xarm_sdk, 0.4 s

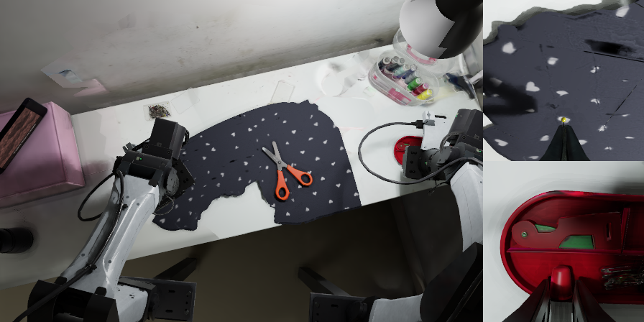R 343 -332 23, 19 1 -98, 2 -100 -1, 18. L 238 192 45, -1 0 -100, 64 -77 -1, 1. Camera 175 37 910, 15 1 -99, 8 -100 0
right.set_servo_cartesian([342.6, -332.2, 22.5, -179.6, -10.7, 0.8])
right.set_gripper_position(157)
left.set_servo_cartesian([237.8, 192.2, 45.3, -179.5, 0.5, 39.5])
left.set_gripper_position(7)

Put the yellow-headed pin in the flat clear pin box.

right.set_servo_cartesian([342.1, -331.5, 34.2, -179.6, -10.8, 0.8])
right.set_gripper_position(248)
left.set_servo_cartesian([280.7, 208.7, 72.5, -180.1, -0.5, 53.0])
left.set_gripper_position(0)
